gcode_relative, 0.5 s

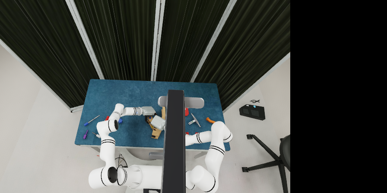R 362 -29 102, 0 -1 -100, 51 86 -1, 45, tips -10 69 134, -8 135 140, -15 90 84, -33 89 79, -52 94 76. L 413 9 82, -50 -24 -83, 54 -84 -8, 55, tips -7 56 137, -6 130 145, 5 84 86, 23 85 82, 42 91 79. Camera -11 51 1268, 48 1 -88, 4 -100 1

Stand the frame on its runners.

T1 G91 G1 X-0.5 Y-0.1 Z10.2 A0.0 B0.0 C0.0 S51.9
T2 G91 G1 X5.4 Y2.0 Z9.3 A0.0 B0.1 C0.0 S63.5
